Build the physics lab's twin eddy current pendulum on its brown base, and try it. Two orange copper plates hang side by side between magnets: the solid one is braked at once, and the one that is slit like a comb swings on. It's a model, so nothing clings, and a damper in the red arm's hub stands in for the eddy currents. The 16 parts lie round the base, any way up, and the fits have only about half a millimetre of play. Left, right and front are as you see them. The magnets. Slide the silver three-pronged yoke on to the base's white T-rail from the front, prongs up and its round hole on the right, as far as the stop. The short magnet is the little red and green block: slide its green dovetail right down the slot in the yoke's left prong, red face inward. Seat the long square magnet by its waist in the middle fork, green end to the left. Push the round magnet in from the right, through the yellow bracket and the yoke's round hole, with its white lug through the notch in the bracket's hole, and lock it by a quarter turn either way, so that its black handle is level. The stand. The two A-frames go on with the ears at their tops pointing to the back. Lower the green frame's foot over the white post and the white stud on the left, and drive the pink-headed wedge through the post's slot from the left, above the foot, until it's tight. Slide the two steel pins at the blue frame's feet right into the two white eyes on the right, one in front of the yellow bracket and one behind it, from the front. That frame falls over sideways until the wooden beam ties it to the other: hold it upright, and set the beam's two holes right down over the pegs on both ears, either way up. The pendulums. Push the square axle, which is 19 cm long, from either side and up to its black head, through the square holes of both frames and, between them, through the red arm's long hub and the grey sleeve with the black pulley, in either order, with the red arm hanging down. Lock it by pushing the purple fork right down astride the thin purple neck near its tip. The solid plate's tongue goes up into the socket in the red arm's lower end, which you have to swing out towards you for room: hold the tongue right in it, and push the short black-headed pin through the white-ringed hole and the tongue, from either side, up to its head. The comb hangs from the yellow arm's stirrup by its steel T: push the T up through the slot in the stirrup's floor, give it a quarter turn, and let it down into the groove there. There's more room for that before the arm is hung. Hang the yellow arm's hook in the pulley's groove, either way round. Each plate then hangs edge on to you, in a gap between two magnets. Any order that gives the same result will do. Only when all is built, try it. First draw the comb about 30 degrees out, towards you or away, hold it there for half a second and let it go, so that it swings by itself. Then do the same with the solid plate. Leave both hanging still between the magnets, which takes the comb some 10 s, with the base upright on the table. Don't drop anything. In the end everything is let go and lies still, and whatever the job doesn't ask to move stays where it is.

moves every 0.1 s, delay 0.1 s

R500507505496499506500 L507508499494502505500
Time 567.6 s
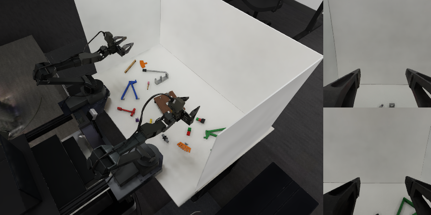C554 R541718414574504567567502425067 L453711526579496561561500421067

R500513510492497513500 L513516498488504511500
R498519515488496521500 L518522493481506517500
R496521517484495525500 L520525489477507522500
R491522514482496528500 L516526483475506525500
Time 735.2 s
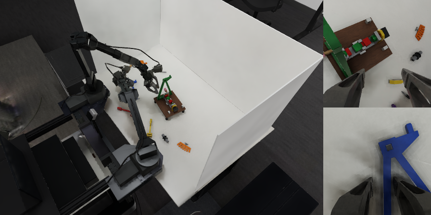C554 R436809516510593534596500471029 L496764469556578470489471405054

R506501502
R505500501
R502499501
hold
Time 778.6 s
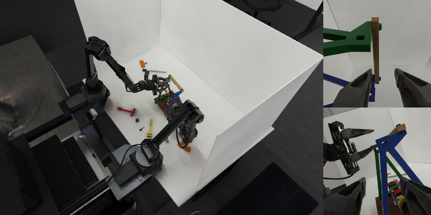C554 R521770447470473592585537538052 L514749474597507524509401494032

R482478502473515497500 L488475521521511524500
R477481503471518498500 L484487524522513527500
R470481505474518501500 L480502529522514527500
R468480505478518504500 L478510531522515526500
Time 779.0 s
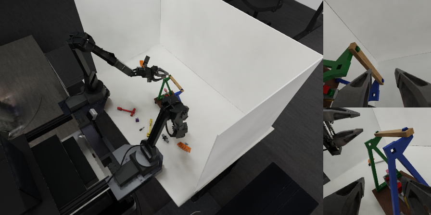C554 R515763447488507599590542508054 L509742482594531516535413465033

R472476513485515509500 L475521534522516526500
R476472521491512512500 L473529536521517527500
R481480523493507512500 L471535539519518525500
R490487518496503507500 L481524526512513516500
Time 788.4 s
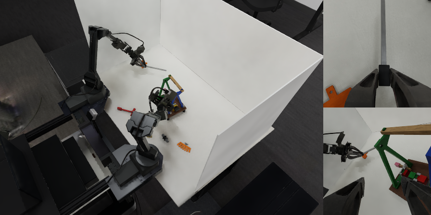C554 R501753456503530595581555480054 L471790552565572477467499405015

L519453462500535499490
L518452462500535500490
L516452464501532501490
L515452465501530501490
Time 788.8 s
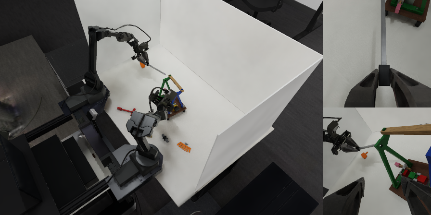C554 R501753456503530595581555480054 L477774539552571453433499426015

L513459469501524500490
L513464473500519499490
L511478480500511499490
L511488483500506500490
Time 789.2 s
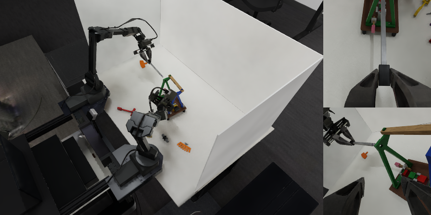C554 R501753456503530595581555480054 L481760528537571440416499447015

L508496490
L506497494
L504498498
L503499499
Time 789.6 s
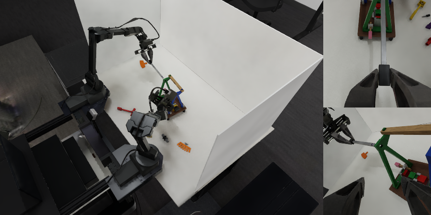C554 R501753456503530595581555480054 L482758525535571439414498449015

L503499499
L503499499
L502499499
L502500499
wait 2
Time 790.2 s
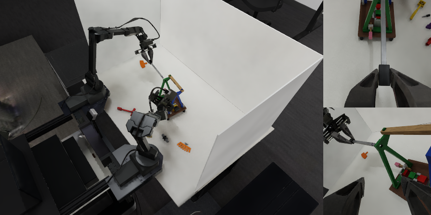C554 R501753456503530595581555480054 L483758525535572439414499450015

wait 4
L501500499
L502500497
L502500495
L503500494
L502500494
L502501493
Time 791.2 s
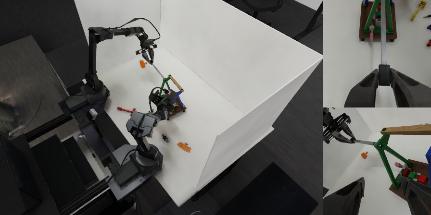C554 R501753456503530595581555480054 L484758524535572440414500449015

L500501495
L499501496
L498501497
L498501497
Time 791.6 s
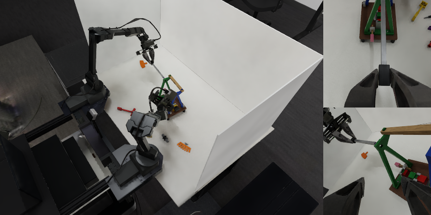C554 R501753456503530595581555480054 L485758523535572440414500450015

L498501497
L499501498
hold
hold
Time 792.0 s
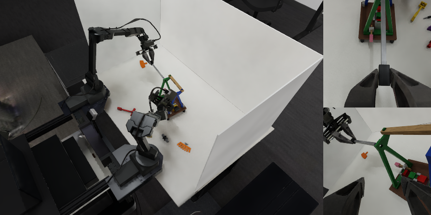C554 R501753456503530595581555480054 L485758523535572439414499449015

hold
L499501499
hold
L501500498
L502500497
L502500496
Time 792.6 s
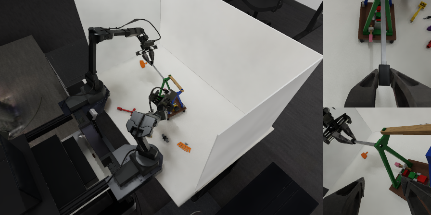C554 R501753456503530595581555480054 L485758522535572439414499449015

L502500497
L502500497
L502500497
L501500498
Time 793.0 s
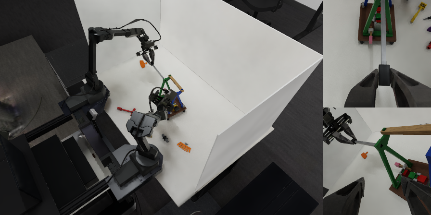C554 R501753456503530595581555480054 L485758521535572439414499450015

hold
hold
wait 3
R498508495495497497478
R496514490491493495478
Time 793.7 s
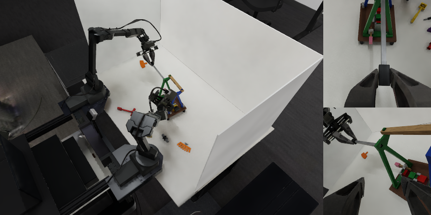C554 R501753456502531595581555480050 L486758521535572439414499450015

R496521485487488491487
R496526482484485488500
R496528481482482486500
R496527483482480485500
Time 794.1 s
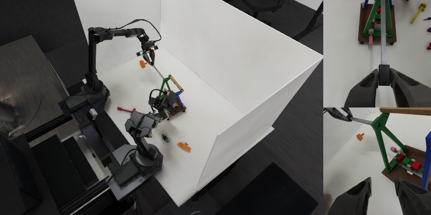C554 R499761451493546588588544484033 L486758521535572439414499450015

R498527483481478485500
R498529483481478486500
R499532479479477487500
R499533477478476488500
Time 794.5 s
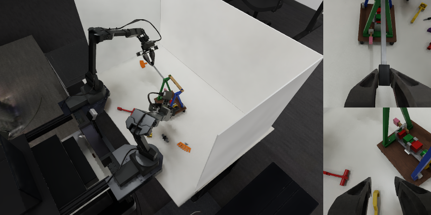C554 R497771444481567571596528500033 L486758521535572439414499450015

R501534472476476489500
R502535470475476489500
R503534468473476488500
R504533466472475487500
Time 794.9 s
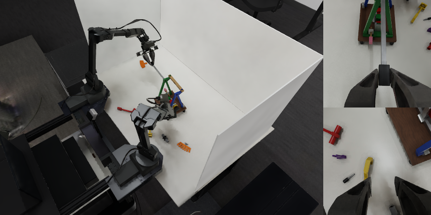C554 R497784433474587541596520519033 L486758521535572439414499450015

R506529468472475484500
R508526470472475482500
R509520477474477479500
R510516482476479477500
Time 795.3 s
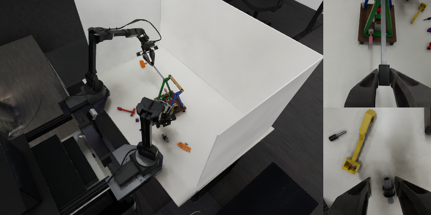C554 R500794420485599501592513537033 L486758521535572439414499450015

R509511489482484479500
R507507494487487482500
R504503499493492489500
R501500502498495495500
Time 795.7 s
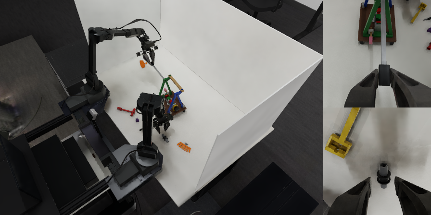C554 R502798415510597478586502550033 L486758521535572439414499450015

R500499504500498498500
R499499504
R499500504
R499500504
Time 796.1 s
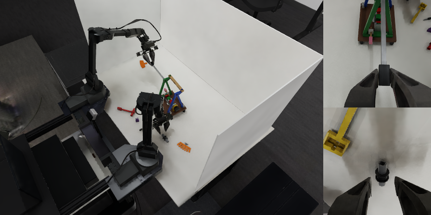C554 R503798415513596476585501552033 L486758521535572439414499450015

R499500503
R499500502
hold
hold
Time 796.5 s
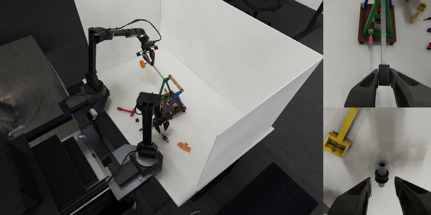C554 R503798416514596477585500553033 L486758521535572439414499450015

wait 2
R501508498
R502514497
R503516495
R503515493
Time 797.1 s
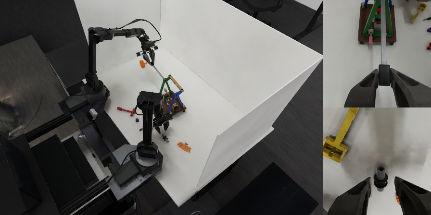C554 R503800417514597479585499553033 L486758521535572439414499450015

R502513491
R502511491
R502510492
R503509492
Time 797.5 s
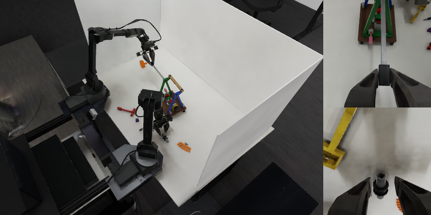C554 R503805416514597479584499554033 L486758521535572439414499450015

R503509491
R503508491
R502505492
R501502493
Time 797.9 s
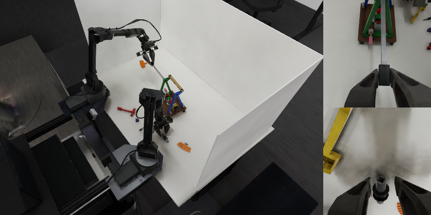C554 R504807416514597479584499554033 L486758521535572439414499450015

R501501493
R501501493
R501501493
R501501495
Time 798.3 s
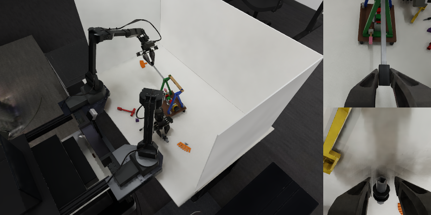C554 R504807415514597479585500553033 L486758521535572439414499450015

R500501497
hold
hold
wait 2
R500500500501499500466
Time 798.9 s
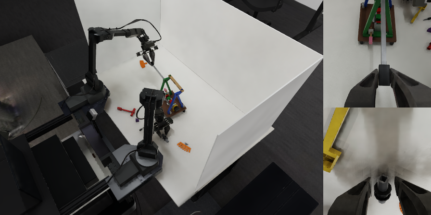C554 R504808414514597478585500553033 L486758521535572439414499450015

R500500500501499500466
R500499500500500500480
R500499500500500500486
R500499500500500500486
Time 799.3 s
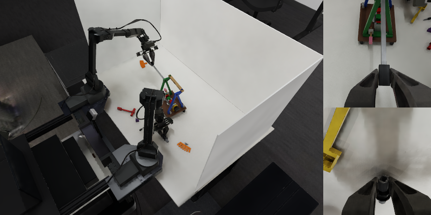C554 R504808414514597478585500553014 L486758521535572439414499450015

R500499500500500500486
R500493500
R500487500
R500476501
R500468501
R500477502
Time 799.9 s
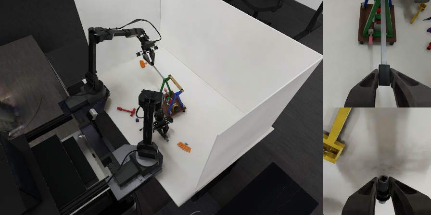C554 R504802414514597478585500553014 L486758521535572439414499450015

R499489502
R500497502
R500498503
R500498503
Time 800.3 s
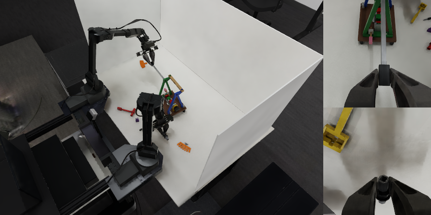C554 R504798413514596477585500552014 L486758521535572439414499450015

R500498503
R500499503
R500500502
R500500502
R500499502
R500500502
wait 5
R499498503503507500490
R498495506506514499490
R497491511510524498490
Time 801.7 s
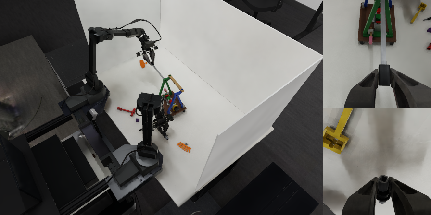C554 R504798414513597479587499549014 L486758521535572439414499450015

R496488515512530498490
R494486519513534499490
R494484521514536499490
R494482522514536500490
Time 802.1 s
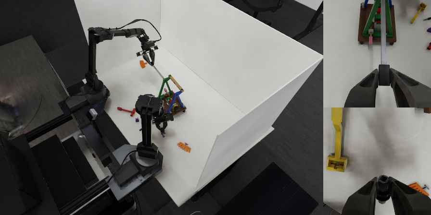C554 R502794419509599488599492514014 L486758521535572439414499450015

R494481523515536500490
R493480524515536501490
R493480525515535501490
R494479525515534502490
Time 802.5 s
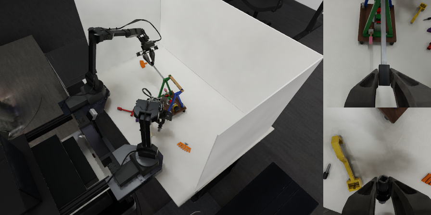C554 R499788426507600501594493467014 L486758521535572439414499450015

R495480526514534502490
R497480526514535503490
R498480526514534503490
R500479526515534503490
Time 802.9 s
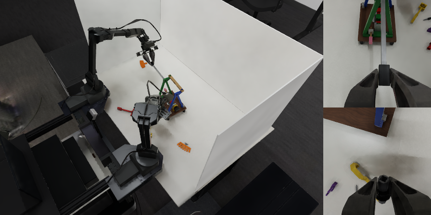C554 R498782434508599514570504428014 L486758521535572439414499450015

R502480525514534504490
R504480526514534505490
R505480526514533505490
R505480527514533506490
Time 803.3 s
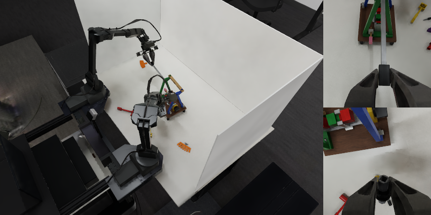C554 R498776442512596525530520407014 L486758521535572439414499450015

R505480527514533506490
R507480527514533507490
R506480528514532507490
R507479529514532508490
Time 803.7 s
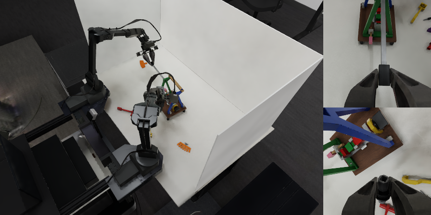C554 R500770450517592534485537408014 L486758521535572439414499450015

R506480529514531509490
R507478530514531509490
R507477531515531509490
R507477529513527507490
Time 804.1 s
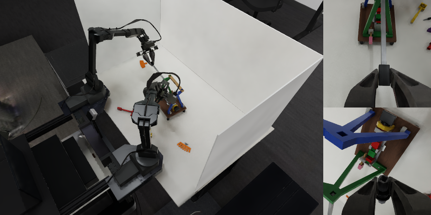C554 R503763460522588542444547431014 L486758521535572439414499450015

R506478526512524506490
R509484521507515503490
R511490516504507500490
R510495510502503499490
